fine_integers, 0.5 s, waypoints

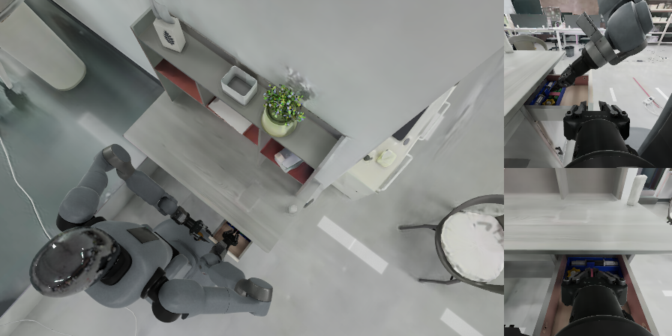R 331 -207 -90, 77 -1 -63, -1 -100 0, 6. L 185 -122 -65, 0 -87 -49, -100 0 1, 34. Camera 288 -314 1611, 20 15 -97, 62 -79 0
33080,-20722,-8972,28316,-110,13428,629,18468,-12174,-6543,15822,-15697,9108,3428

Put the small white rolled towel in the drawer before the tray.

28081,-20837,2028,30276,-370,8010,4644,18101,-9282,-4043,15825,-15674,9123,3988
